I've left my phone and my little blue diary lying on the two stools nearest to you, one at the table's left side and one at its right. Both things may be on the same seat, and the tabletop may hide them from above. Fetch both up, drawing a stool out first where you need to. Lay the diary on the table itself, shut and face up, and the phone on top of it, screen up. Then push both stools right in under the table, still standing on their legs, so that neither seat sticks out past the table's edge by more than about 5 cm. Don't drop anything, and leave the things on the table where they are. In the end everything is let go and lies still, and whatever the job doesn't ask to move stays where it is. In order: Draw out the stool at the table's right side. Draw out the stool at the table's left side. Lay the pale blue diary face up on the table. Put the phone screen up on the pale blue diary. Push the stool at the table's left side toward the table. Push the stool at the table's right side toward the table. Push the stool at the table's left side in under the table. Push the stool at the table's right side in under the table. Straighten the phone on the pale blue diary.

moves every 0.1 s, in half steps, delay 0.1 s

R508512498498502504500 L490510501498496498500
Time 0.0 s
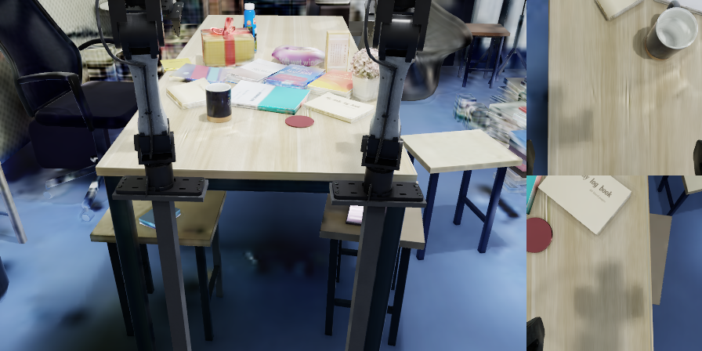C531 R578574550502589546600501493098 L433574559505589545600498493098

R516524497498506508500 L480520503494492494500
R528546496495510516500 L463538508491488489500
R534558496495512524500 L449550513487482483500
R532558494497510526500 L449554515487484483500
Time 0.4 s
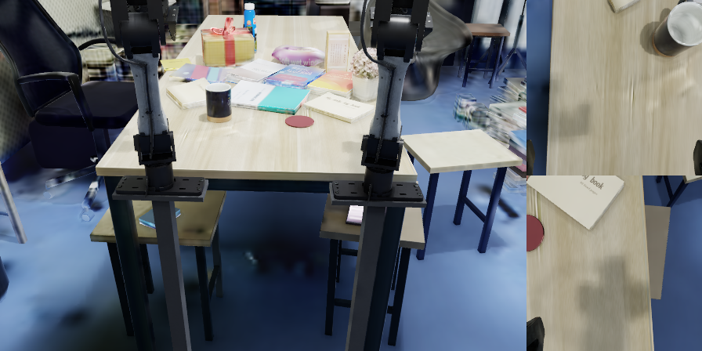C531 R583579549502591542599504487098 L429578559504591541600496499098

R528560496498510528493 L451554513489486481493
R528564498498508528493 L451552513491486479493
R530568498498510530500 L447554511491484477500
R520548501501506524500 L463540510495490484500
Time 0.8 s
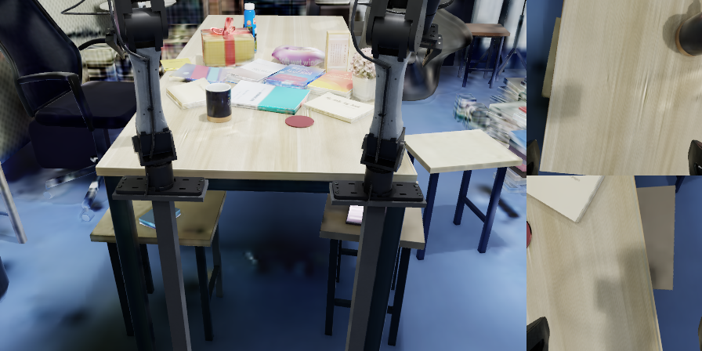C531 R590590547495592539596515478092 L419588560508594533598488512092

R518548499501506524493 L465542508497490484494
R522552499503508524493 L460544508499488482494
R530566496500512528500 L448556505495484480500
R518552497503508524500 L462544504495488482500
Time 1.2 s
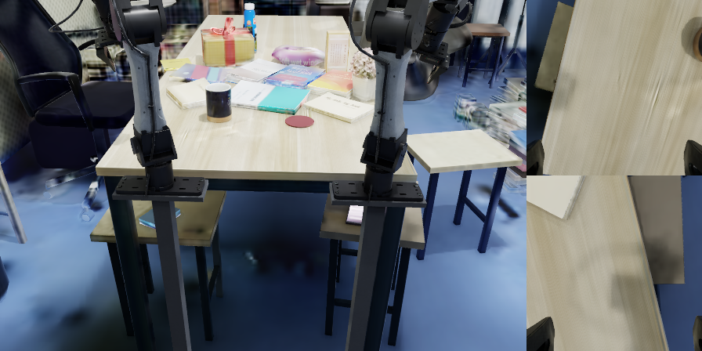C531 R595600545487592538592525471086 L411596560512595530596481522087

R516550495505506522494 L464544504497490482494
R520554495507508522494 L458546504501488482494
R527566491505512526500 L450558501499484480500
R516552495503508522500 L466546500499488482500
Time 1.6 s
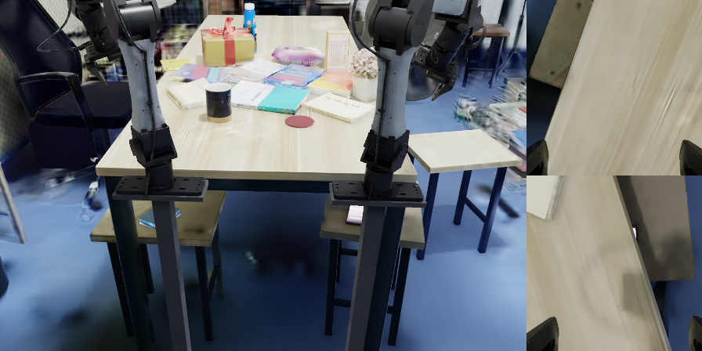C531 R601609543481590538587534464080 L403604560517595527591475532081

R514550493505508522494 L468546498501490482494
R519554491509510523494 L462550498503488482494
R523568485509514527500 L452562495503484480500
R513552491507510522500 L468550496503488482500
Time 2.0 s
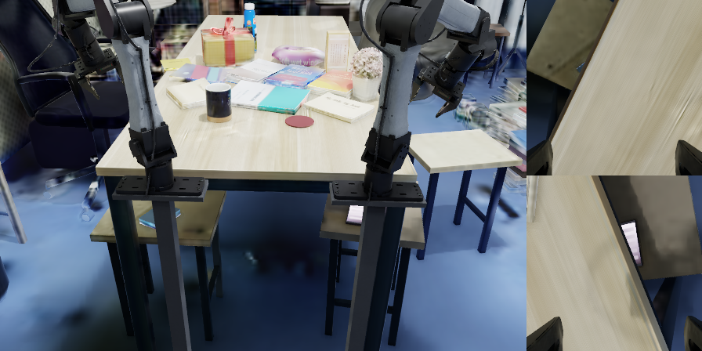C531 R605620540475588539580542458075 L395613559522594526586468541076

R510550493509510521493 L470548496503490482494
R516554493511510521493 L466552496505488482494
R519568485511514525500 L458566494505484480500
R511552489509510521500 L472552492505488482500
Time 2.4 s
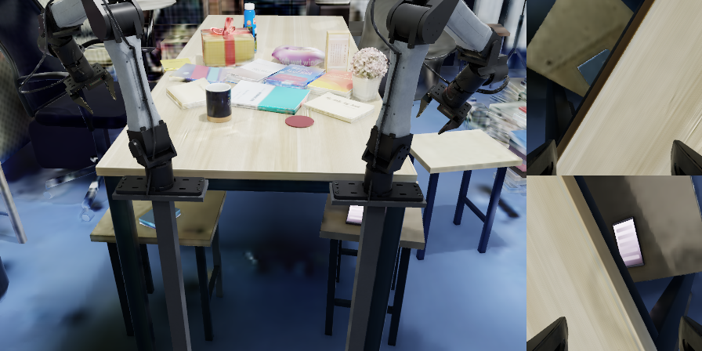C531 R609630537469585542573550453068 L388623557527592527579463548071

R509548488511512519494 L476550493507490482494
R513554489515514519494 L472554494509488482495
R513568483513516523500 L465568490509484480500
R505552488511512521500 L476554491507488482500
